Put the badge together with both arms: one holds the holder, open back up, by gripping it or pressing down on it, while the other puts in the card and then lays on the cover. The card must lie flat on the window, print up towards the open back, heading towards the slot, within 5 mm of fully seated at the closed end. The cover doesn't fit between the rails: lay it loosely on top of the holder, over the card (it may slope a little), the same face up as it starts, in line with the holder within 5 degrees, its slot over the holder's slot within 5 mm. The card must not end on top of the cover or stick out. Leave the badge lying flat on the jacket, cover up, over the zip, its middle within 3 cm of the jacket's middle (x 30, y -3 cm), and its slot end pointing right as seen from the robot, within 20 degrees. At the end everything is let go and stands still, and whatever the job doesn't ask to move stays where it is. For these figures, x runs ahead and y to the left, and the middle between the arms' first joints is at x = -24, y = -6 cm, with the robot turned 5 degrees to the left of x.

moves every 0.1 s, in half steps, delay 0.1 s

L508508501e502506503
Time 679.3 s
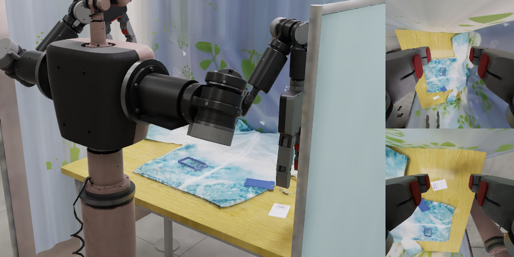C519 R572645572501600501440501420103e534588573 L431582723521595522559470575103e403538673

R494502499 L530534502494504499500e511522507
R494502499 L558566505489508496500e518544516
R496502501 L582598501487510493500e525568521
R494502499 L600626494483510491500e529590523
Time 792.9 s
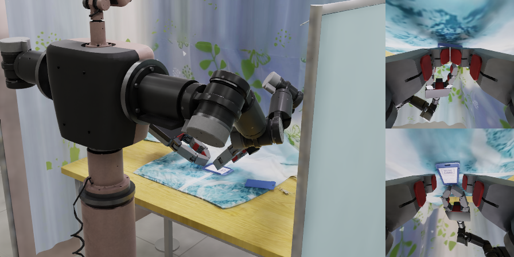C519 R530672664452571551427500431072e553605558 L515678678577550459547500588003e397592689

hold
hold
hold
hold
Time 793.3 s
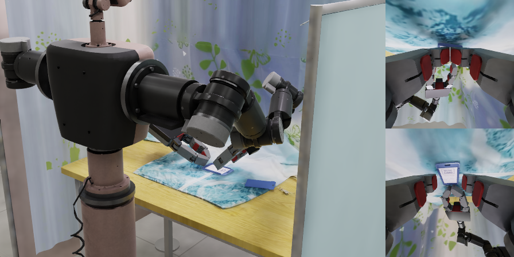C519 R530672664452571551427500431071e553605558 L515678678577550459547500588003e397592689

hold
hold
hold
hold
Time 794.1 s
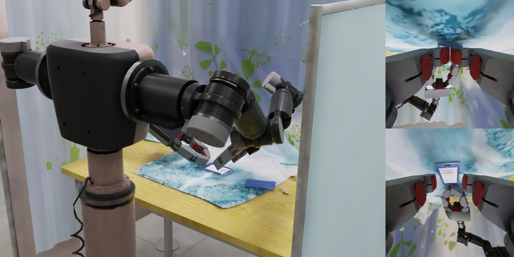C519 R530672664452571551427500431071e553605558 L515678678577550459547500588003e397592689

hold
hold
hold
hold
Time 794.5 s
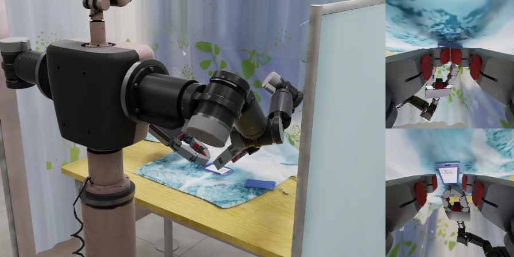C519 R530672664452571551427500431072e553605558 L515678678577550459547500588003e397592689

hold
hold
hold
hold
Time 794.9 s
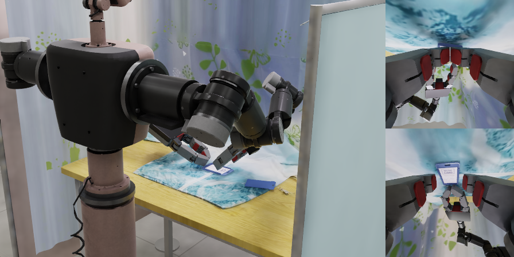C519 R530672664452571551427500431073e553605558 L515678678577550459547500588003e397592689

hold
hold
hold
hold
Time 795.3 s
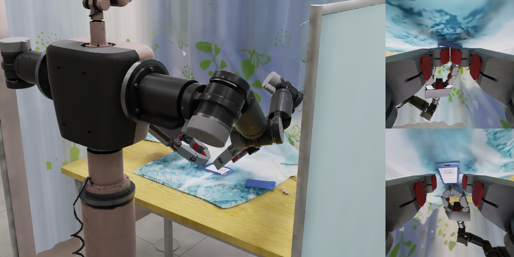C519 R530672664452571551427500431070e553605558 L515678678577550459547500588003e397592689

hold
hold
hold
hold
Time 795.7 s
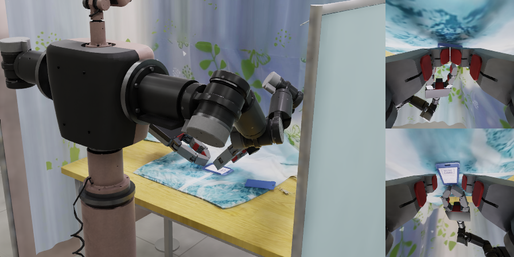C519 R530672664452571551427500431072e553605558 L515678678577550459547500588003e397592689

hold
hold
hold
hold
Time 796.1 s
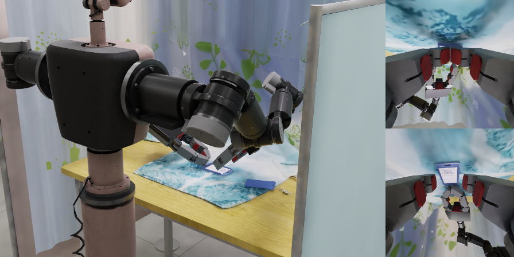C519 R530672664452571551427500431073e553605558 L515678678577550459547500588003e397592689

hold
hold
hold
hold
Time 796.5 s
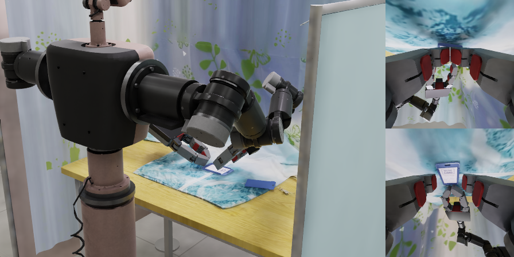C519 R530672664452571551427500431070e553605558 L515678678577550459547500588003e397592689

hold
hold
hold
hold
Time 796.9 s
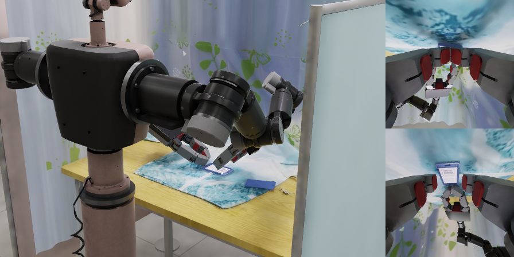C519 R530672664452571551427500431072e553605558 L515678678577550459547500588003e397592689

hold
hold
hold
hold
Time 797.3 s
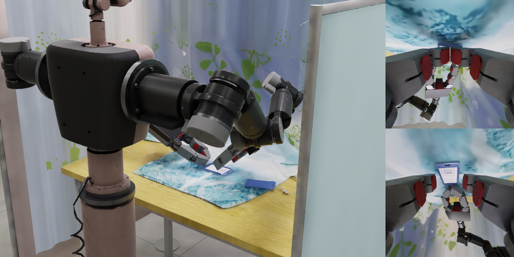C519 R530672664452571551427500431073e553605558 L515678678577550459547500588003e397592689

hold
hold
hold
hold
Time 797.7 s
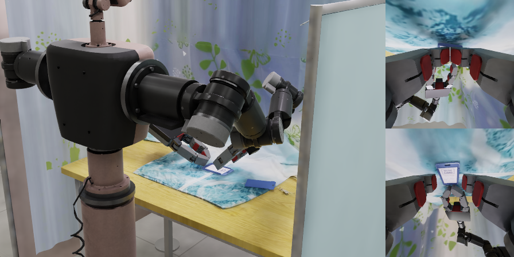C519 R530672664452571551427500431071e553605558 L515678678577550459547500588003e397592689

hold
hold
hold
hold
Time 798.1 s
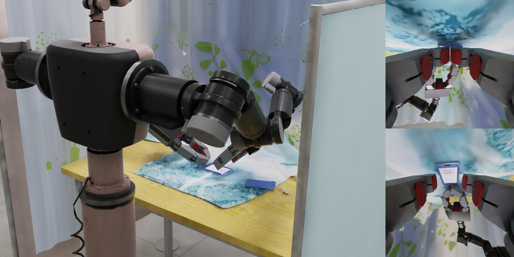C519 R530672664452571551427500431072e553605558 L515678678577550459547500588003e397592689

hold
R498504504500498500460
R496508508500496500460
R496508508500496500479
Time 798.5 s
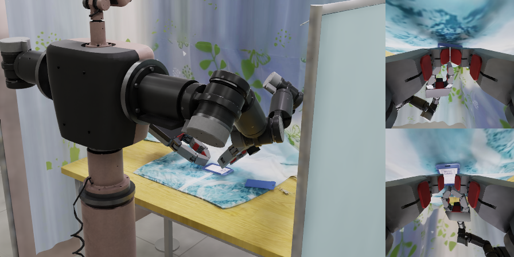C519 R531673664451572550428499431025e553603559 L515678678577550459547500588003e397592689

R496506508500496500488
R496506508
R495504507
R497506505500498500500
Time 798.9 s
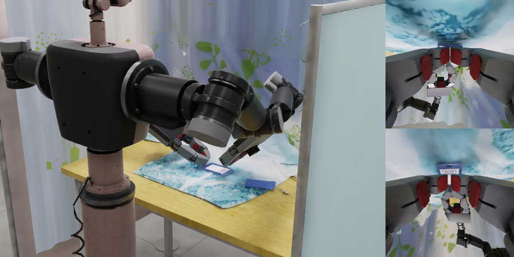C519 R530674665450572549429499430009e553598562 L515678678577550459547500588003e397592689

R498506504e498462517
R498502504500498500500
R498504504e497462515
R498502504501498502500
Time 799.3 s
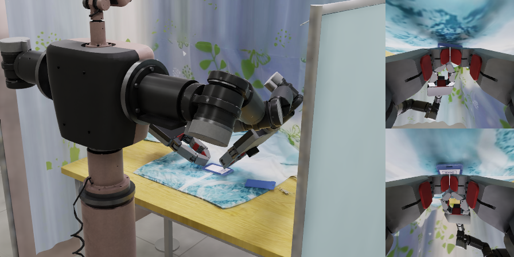C519 R530676666450572549430499429009e552593564 L515678678577550459547500588003e397592689

R497502502e501476507
R501504502
R498504504
R498504501
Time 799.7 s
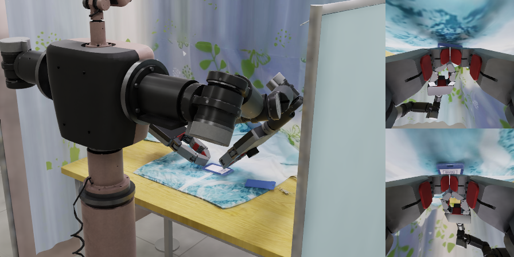C519 R529676667449571549430500429009e551590566 L515678678577550459547500588003e397592689

R500506500
R501506502
R500504500
R500504500
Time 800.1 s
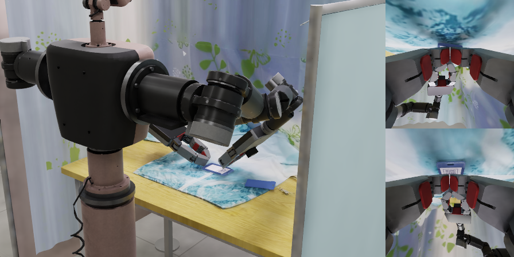C519 R529676668449570550430500428009e552589566 L515678678577550459547500588003e397592689

R501506502
R500506500
R500506500
hold
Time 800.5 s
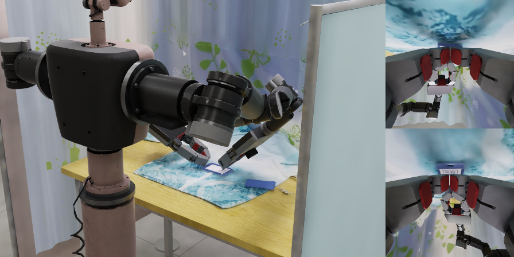C519 R529677668449570550430500428009e552590566 L515678678577550459547500588003e397592689

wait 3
R500502500500500500500
hold
R500502500
R500502500
R500504500
hold
R500504500
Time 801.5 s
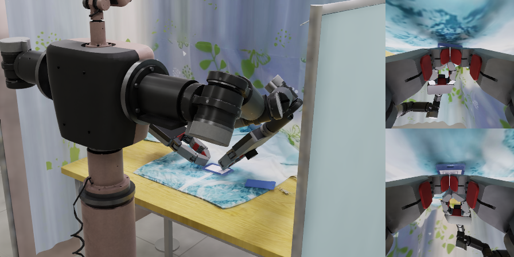C519 R529678668450570550430501429009e552590565 L515678678577550459547500588003e397592689

hold
hold
R500502500
R500504500
hold
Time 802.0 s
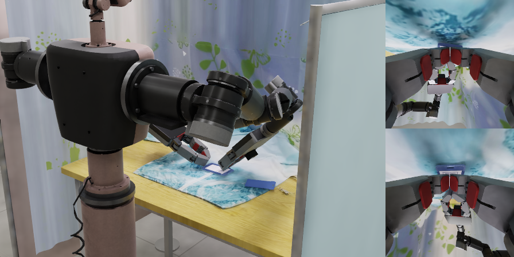C519 R529679668450570550430501429009e552590565 L515678678577550459547500588003e397592689

R500504500
hold
R500504500
hold
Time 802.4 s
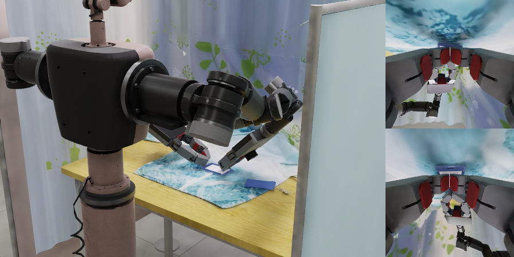C519 R529679668450570550430501429009e552590565 L515678678577550459547500588003e397592689

R500500500
hold
R500500500
R503500500
R500500500
hold
R500500503500502500500
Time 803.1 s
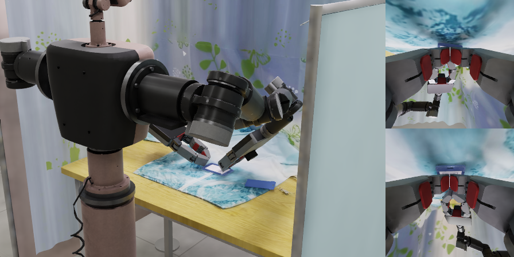C519 R529679668450570550430501429009e552591565 L515678678577550459547500588003e397592689

hold
R498502501
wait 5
L500502500
R497502500
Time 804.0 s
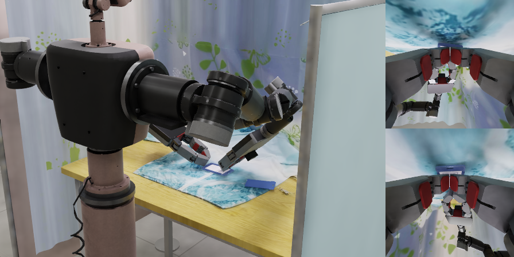C519 R529679668450570551429500430009e552591565 L515678678577550459547500588003e397592689

R497502500
R497502500
hold
R496502501
R497502500
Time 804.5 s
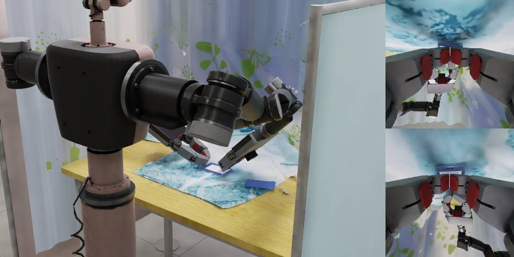C519 R529679668450570551429501430009e552591565 L515678678577550459547500588003e397592688

hold
hold
hold
R497502500
hold
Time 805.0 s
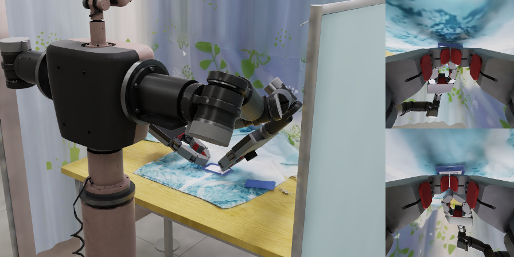C519 R529679669450570551429501430009e552591565 L515678678577550459547500588003e397592688

hold
R497500500
hold
hold
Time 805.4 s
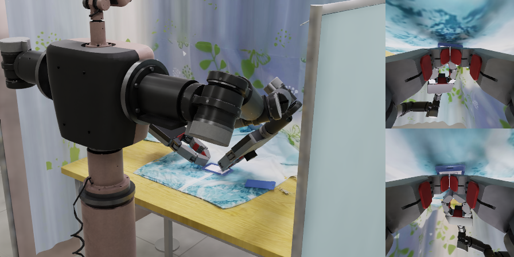C519 R528679669450570551429501430009e551590566 L515678678577550459547500588003e397592688

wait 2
R499500498
R496500498
R496498498
R496498498
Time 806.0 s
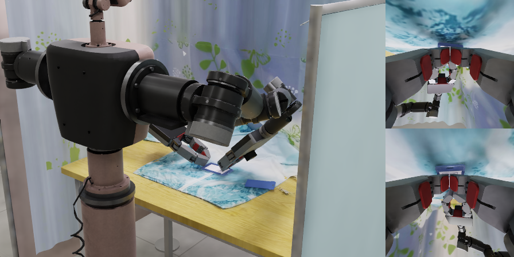C519 R528679669450570551429501430009e551589566 L515678678577550459547500588003e397592688

hold
hold
hold
hold
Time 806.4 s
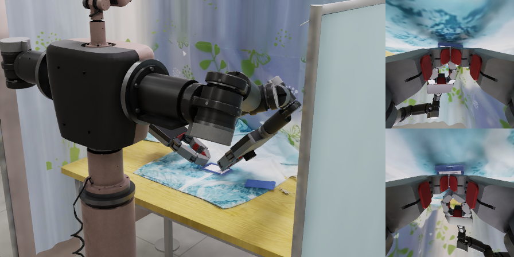C519 R528679669451570551429501430009e550584568 L515678678577550459547500588003e397592688

hold
R500498500
hold
L500502500
hold
R498498501
hold
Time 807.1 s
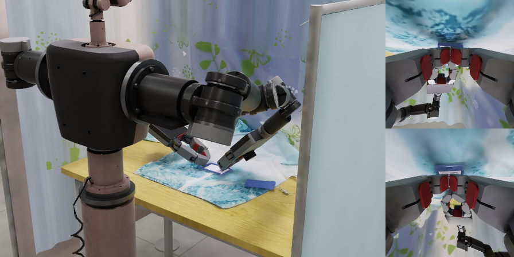C519 R527679668450570551429501430009e550584568 L515678678577550459547500588003e397592688

R498500501
R498500504
hold
hold
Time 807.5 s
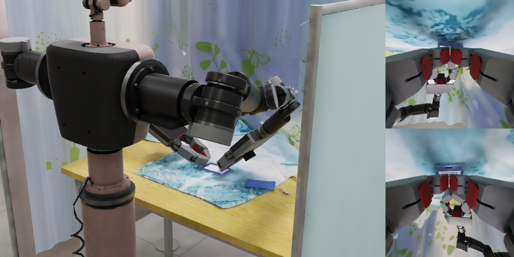C519 R527680669450570551429501429009e549584568 L515678678577550459547500588003e397592688

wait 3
R500502500
hold
hold
R499502498
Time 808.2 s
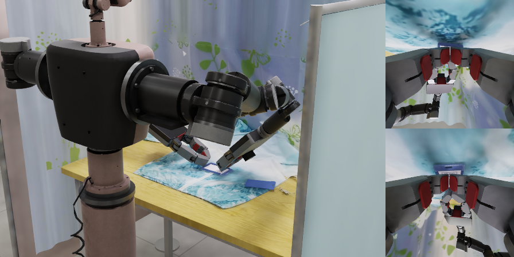C519 R527680669450570551429501429009e549583569 L515678678577550459547500588003e397592688

R498502497500504500500
R496502495e487456513
R493498495500504500500
R499500496
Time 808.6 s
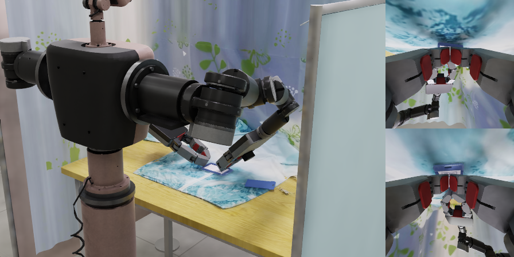C519 R527680669452570552427501431009e548579570 L515678678577550459547500588003e397592688

R496500495498504501500
hold
R498502497500502500500
hold
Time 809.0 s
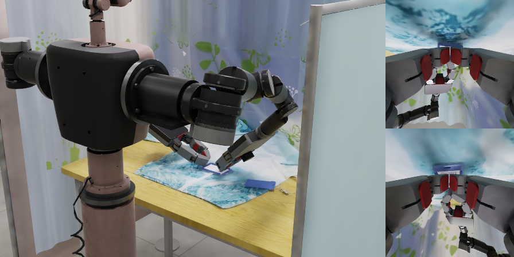C519 R527680668453570553426501433009e547575571 L515678678577550459547500588003e397592688

hold
hold
hold
L500498500
hold
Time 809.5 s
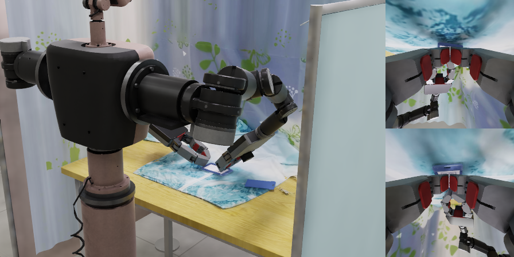C519 R526680668453570553425501433009e546574571 L515678678577550459547500588003e397592688

R499500498500504500500
R498502497
R496500495500504500500
R496500495500506500500
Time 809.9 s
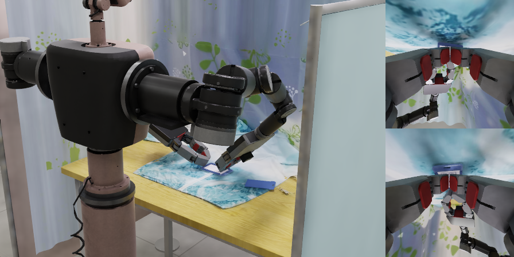C519 R526680668455570555424501436009e545572571 L515678678577550459547500588003e397592688

R496500495
hold
hold
hold
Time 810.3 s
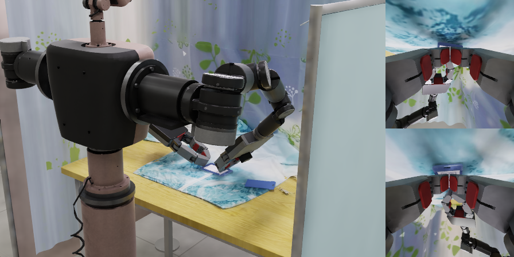C519 R526680667456570555422501437009e544569572 L515678678577550459547500588003e397592689

hold
R502498499 L500496500
R502496499 L500494500
R501492502 L500492500
R501488502 L498490501
R500494500 L500494503
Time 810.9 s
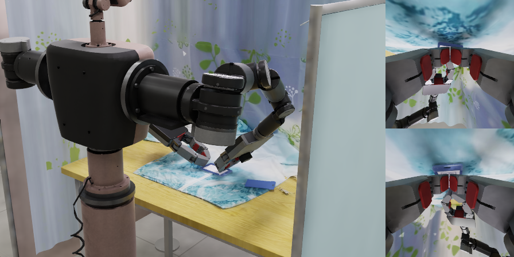C519 R526679666455571555423501437009e544569572 L515678677576550459548500588003e397591689

hold
hold
hold
R503492498500500500540 L498498501
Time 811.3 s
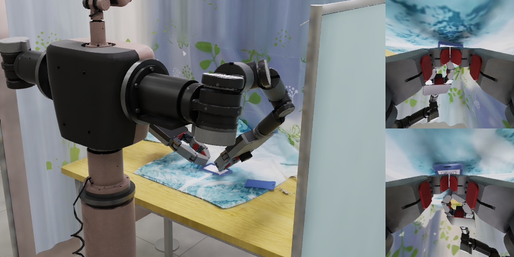C519 R526679666455571555423501436009e544568572 L514677677576550459548500588003e397590689

R505486493500500500540
R506484495500500500540 L498498504
R505488496500500500524
R508492497500500500508 L498498501
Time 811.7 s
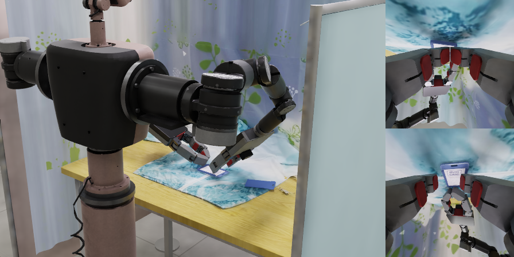C519 R526676665455571554423500436069e544566572 L514677677576550459548500588003e397590689

R509494495 L497500500
R509496495
R508496494
R508496494
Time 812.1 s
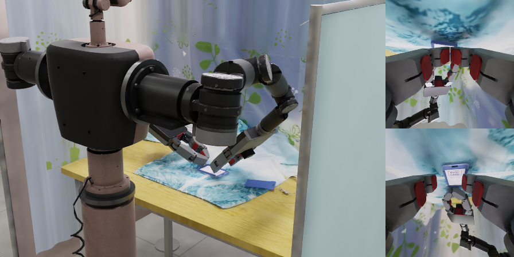C519 R528675664455571554423500436071e545565571 L514677677576550459548500588003e397590689

R508496497 L498500501
R506496498
R506496498
R506496498
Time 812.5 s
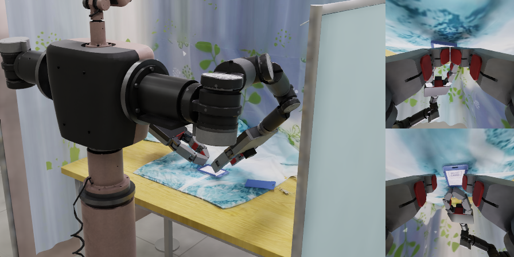C519 R529675663455571554423500436073e545564571 L514677678576550459548500588003e397590689

R505498496
R503498498 L498500501
R503498498
R503498498
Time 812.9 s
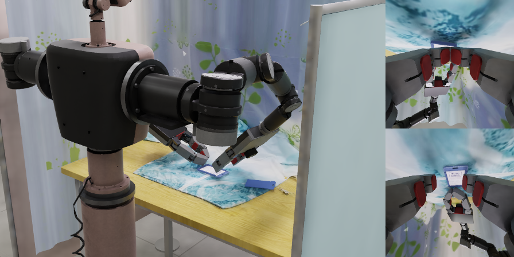C519 R530674663455571554423500436072e546564570 L514677678576550459548500588003e397590689

R506498498
R504498499 L500502500
R502496499
R500496500
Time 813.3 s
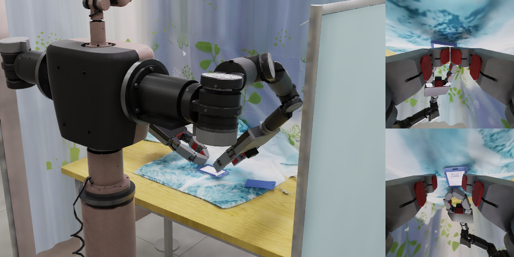C519 R531674662455571554423500436072e546563570 L514677678576550459548500588003e397590690

R500496500
R500494500
R500494500 L500502500
hold
